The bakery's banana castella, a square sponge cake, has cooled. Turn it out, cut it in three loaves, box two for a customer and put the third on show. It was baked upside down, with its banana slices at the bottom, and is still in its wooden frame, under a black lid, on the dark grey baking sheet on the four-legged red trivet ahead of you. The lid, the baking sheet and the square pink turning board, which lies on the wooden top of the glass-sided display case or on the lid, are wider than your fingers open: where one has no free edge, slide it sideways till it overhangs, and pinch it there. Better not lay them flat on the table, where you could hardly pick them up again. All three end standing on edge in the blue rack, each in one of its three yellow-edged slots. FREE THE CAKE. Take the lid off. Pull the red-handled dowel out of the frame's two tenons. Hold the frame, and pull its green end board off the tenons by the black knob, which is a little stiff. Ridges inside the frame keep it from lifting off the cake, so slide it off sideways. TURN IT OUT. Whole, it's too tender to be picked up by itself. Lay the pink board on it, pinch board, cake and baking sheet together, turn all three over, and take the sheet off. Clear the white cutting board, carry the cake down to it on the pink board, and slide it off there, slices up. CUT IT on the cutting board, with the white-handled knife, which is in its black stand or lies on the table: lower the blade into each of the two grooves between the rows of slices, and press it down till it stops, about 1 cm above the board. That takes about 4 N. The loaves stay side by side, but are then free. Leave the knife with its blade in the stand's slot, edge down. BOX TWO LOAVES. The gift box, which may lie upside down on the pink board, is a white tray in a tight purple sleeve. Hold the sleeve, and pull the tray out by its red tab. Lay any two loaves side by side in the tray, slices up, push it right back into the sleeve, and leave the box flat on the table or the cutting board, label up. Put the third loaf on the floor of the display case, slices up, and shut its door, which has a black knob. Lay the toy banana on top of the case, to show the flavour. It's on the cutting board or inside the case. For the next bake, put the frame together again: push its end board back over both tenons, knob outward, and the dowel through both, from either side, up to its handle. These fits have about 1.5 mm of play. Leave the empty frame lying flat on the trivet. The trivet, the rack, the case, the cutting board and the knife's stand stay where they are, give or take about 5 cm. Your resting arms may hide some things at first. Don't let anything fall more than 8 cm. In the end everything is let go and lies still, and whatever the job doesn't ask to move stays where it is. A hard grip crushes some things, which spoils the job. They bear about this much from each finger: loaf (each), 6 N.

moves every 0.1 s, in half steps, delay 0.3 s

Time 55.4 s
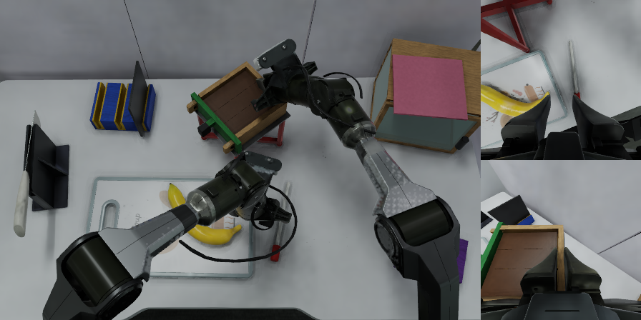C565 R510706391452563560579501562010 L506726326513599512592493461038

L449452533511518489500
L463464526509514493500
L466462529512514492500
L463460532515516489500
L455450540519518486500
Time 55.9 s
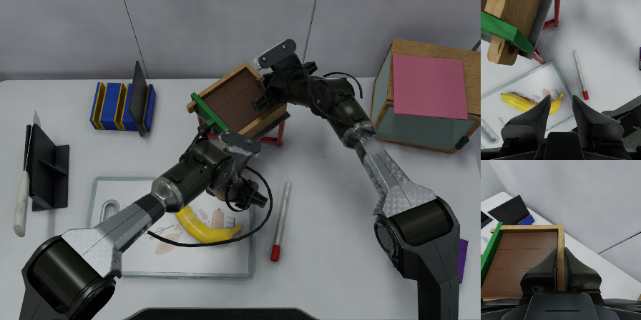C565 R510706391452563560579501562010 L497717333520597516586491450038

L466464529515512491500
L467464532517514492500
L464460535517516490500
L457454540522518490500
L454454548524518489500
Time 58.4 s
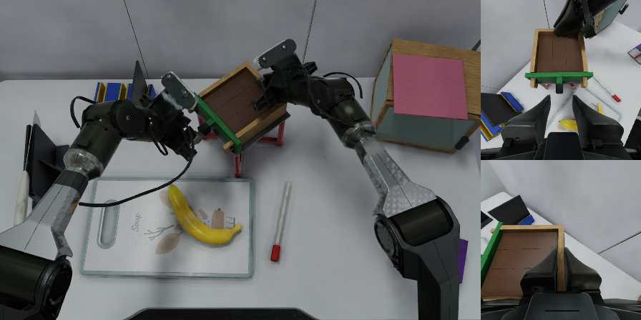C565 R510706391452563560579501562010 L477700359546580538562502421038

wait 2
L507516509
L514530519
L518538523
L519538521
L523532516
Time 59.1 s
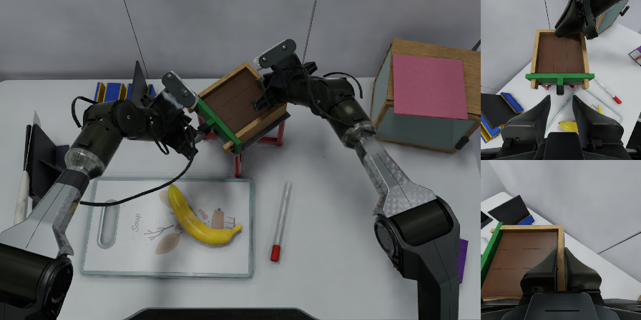C565 R510706391452563560579501562010 L477700360546580539562502422038

L524528515502500501500
L518516508
L512506503
L507498499
L505498498
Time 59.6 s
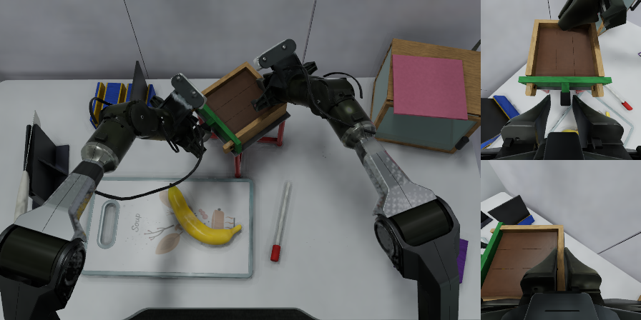C565 R510706391452563560579501562010 L480709364545580539564502423038

L505498498500502500462
L504498500500502500462
L503498499500500500477
L499498502500500500485
L499500502500500500485
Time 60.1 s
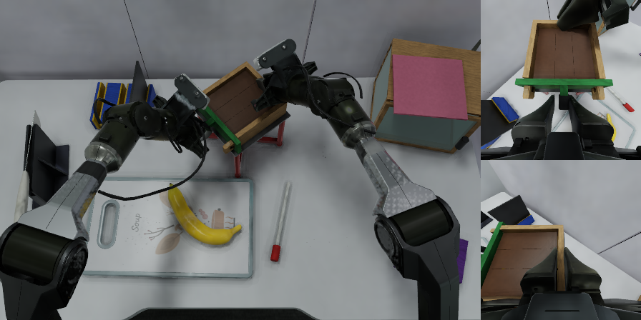C565 R510706391452563561579501561010 L481709365546580539563502423020

L500498500500500500485
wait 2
R504500502 L493500495
R505500504 L487500490
R507500505 L480500485
R508500506 L476502479
R508500506 L472502473
R511500505 L469502471
R515500506 L469502471
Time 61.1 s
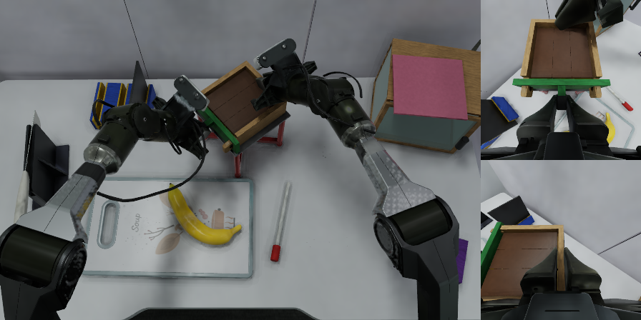C565 R509706391451563560579501562010 L480709364546580539563502423016

R519500510 L468502473
R521500511 L472504475
R521500511 L473502477
R521500511 L474502478
R513500505 L479502478
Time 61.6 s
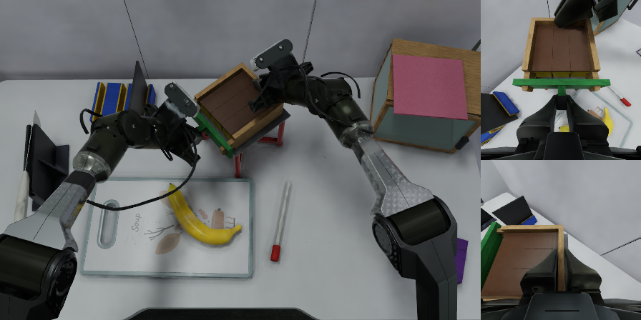C565 R507706391450563559577502563010 L477709360546579540564502423016

L485500479
R493500495 L490500483
R493500495 L495500487
R493500495 L497500488
R493500497 L497500488
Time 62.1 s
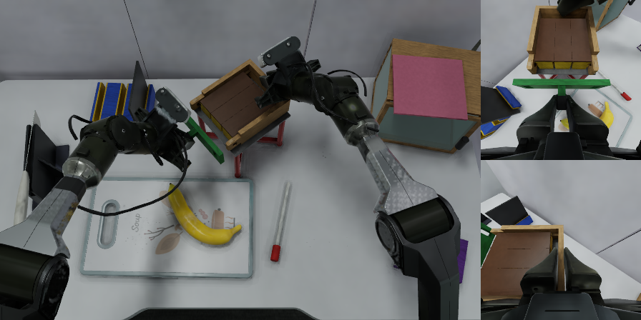C565 R511706393452563561579502561010 L473709358545580540563503423016

R493500497 L498500488
R495500496 L499500493
L500500496
hold
hold
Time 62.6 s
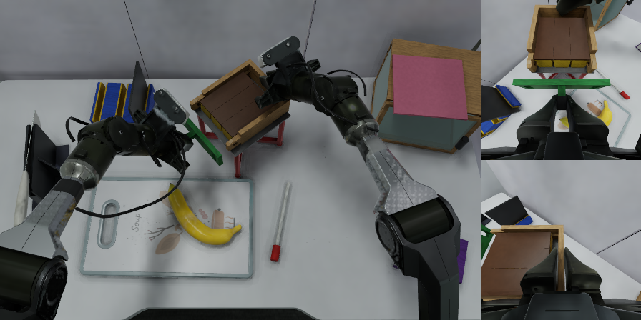C565 R511706393452563561579501561010 L472709357546580540563502422016

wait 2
R498500499500500500514
R498500499500500500509
R498500499500500500505
R499496502
R501494503
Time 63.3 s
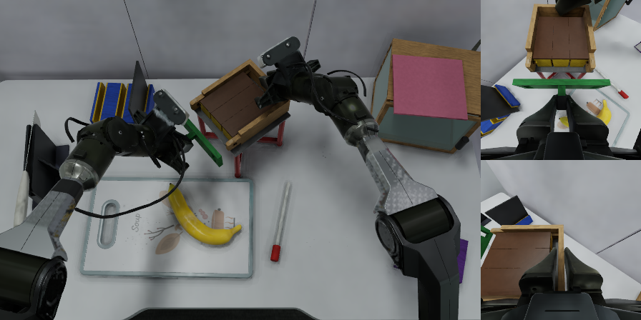C565 R511706392452564560579501561015 L472709356546580539563502422016

R501494503
R501494503
R508498508
R512502512
R511502511
R512502514
R513498514
R513496514
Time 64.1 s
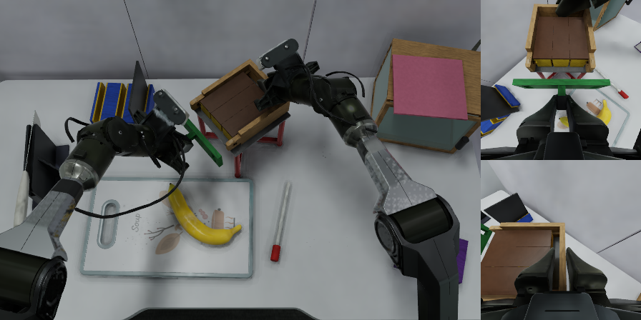C565 R511708392452564560579501562018 L472709356546580539563502422016

R513496514
R515496515
R517498516
R514498513
R509496508
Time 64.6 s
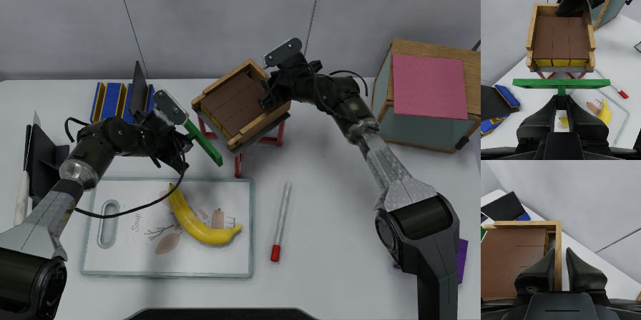C565 R513709394452564560579501562018 L472709356546580539563502422016

R507496505
R505496504
R505496504
R505496504
R505496504
R504498502
R502498501
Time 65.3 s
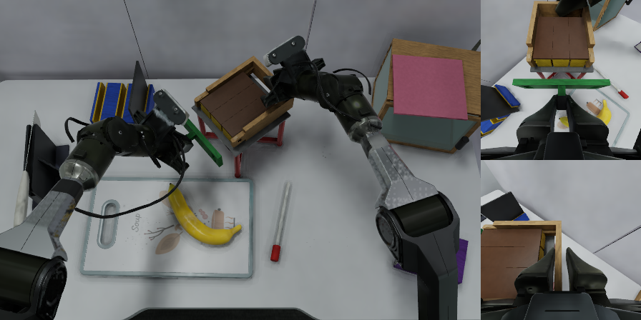C565 R514709395452564560579501562018 L472709356546580539563502422016

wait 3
R508498506
R516498513
R523498518
R524500519
R517500512
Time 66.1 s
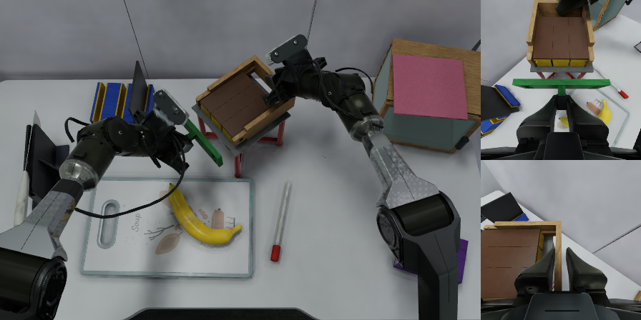C565 R515709396452564560579501562018 L472709356546580539563502422016

R507502505
R500502500500498500482
R498502499500498500482
R500502500500500500491
R500504500500500500491
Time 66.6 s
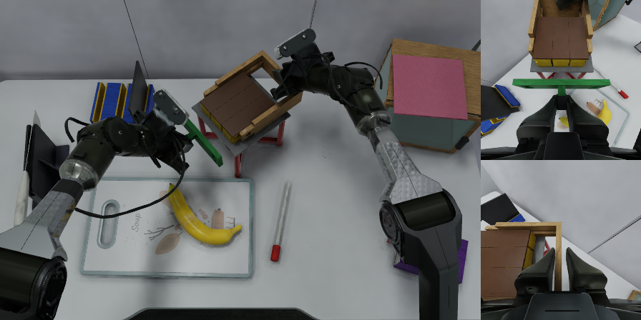C565 R519708399452563561579501561014 L472709356546580539563502422016

R500502500500500500491
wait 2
R508502508
R516502513
R521502518
R523502516502500496491
R522502516
R518502514
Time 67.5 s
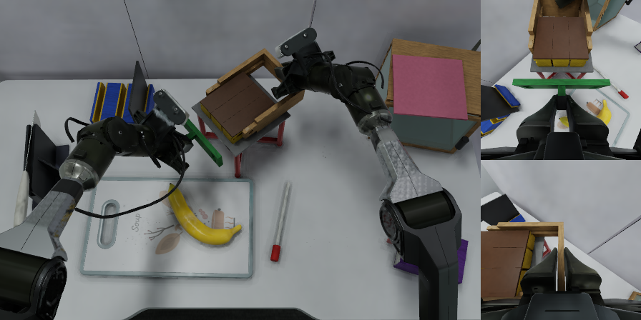C565 R520708400451563560579502562010 L472709356546580539563502422016

R519502512
R521502513
R519502512
R512502507
R507502503
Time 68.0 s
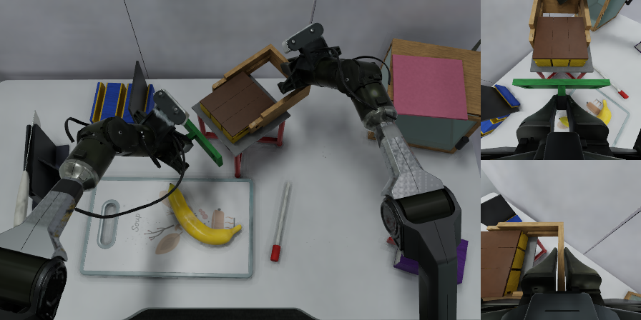C565 R523708403451563561579502561010 L472709356546580539563502422016

R504502502
R504502502
R504502502
R504502502
R504502502
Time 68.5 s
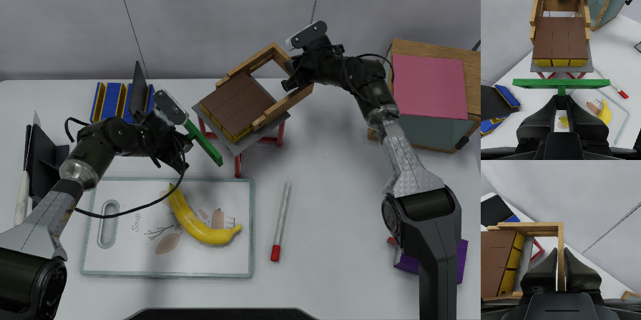C565 R524708404452563561579502561010 L472709356546580539563502422016

R504502502
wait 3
R504476502503500499491 L512494481497496507490
R506450502504500502491 L527490462493492512490
R506430502505500504491 L538486440491486516490
R502412501506502507491 L546486428491484516490
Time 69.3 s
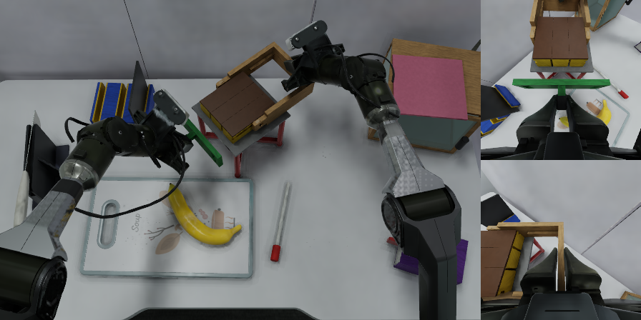C565 R525708404452563561579501562010 L472709356546580539563502422016

R494424498505502509491 L532492446493488512490
R496436490502500510491 L527498446493488510490
R498444484500498511491 L528502438493486510490
R498446484499498508491 L529502436494486508490
R503442468499492508491 L532504435495486507490
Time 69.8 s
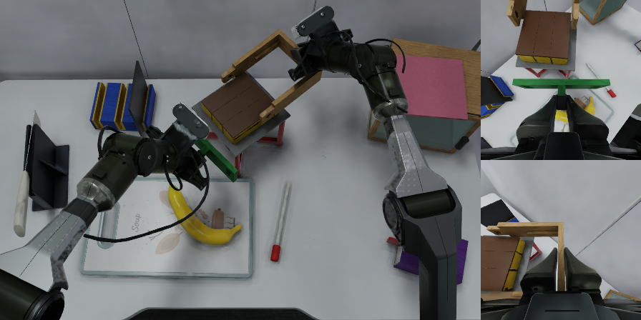C565 R527699405452562562577496563010 L479706346535586538569504428016

R507446453499488508491 L535508432494486504490
R510456446497484507491 L536510431495486502490
R516468433495480507491 L542514431495484502490
R518476421492476508491 L546516433497482503490
R518482416492476508491 L546518437497482501490
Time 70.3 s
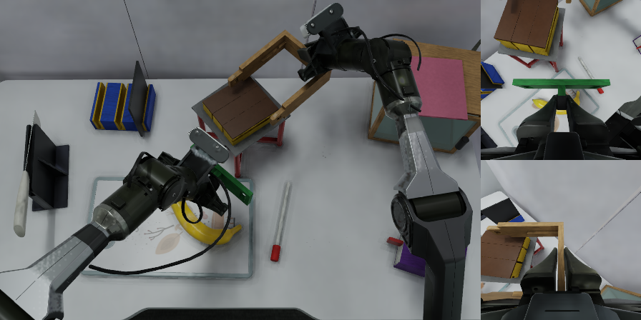C565 R530695402450564559575497567010 L485706333528589537574505433016

R516490416494476508491 L549522441498482499490
R514498415496478509491 L552526444499482497490
R510502420496478509491 L554530449501482498490
R505512422498480510491 L557534457501482498490
R500520424498482510491 L559536464503484497490
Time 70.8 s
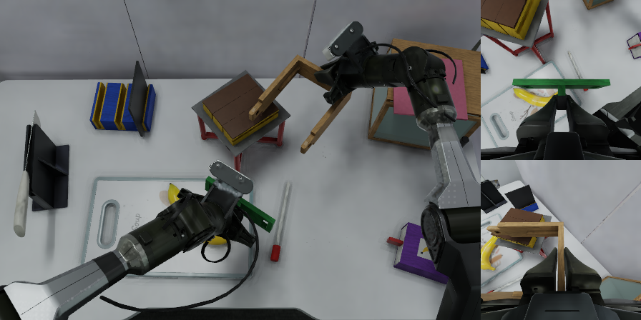C565 R538695386441567546562500579010 L496709318523590537582503443016

R498526428498484510491 L560534471504484495490
R491532435500486511491 L564530482507484494490
R484538441502486510491 L569526492510484491490
R482528455503490508491 L560520497510488491490
R473532467503492508491 L552516505512492492490
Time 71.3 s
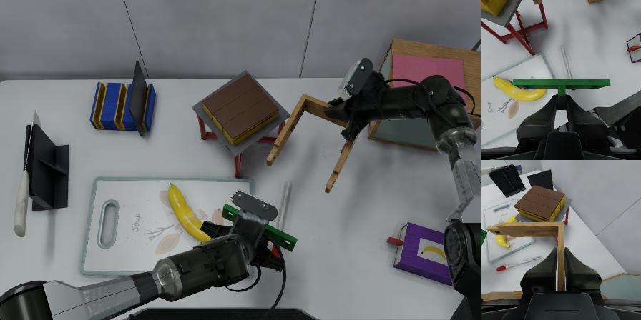C565 R541702371435567535549503587010 L505716309518590540588503453016

R468530473503494508491 L545514511511494494490
R464530476503496508491 L542512514511494494490
R466524479501496507491 L537508511509496495490
R466520483499498506491 L527504507506498496490
R469518487499500508491 L521500502
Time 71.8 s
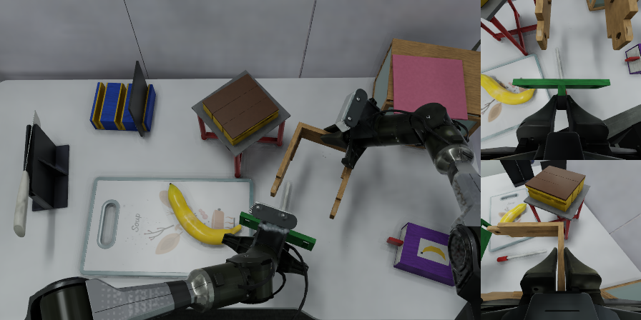C565 R540714361431566529540501592010 L515721308516587547593502464016

R471516487497500507491 L514500502
R472512488497500507491 L511500500
R474508489497502507491 L511500500
R474506489497502507491 L511500500
R474506489495502507491 L511500500
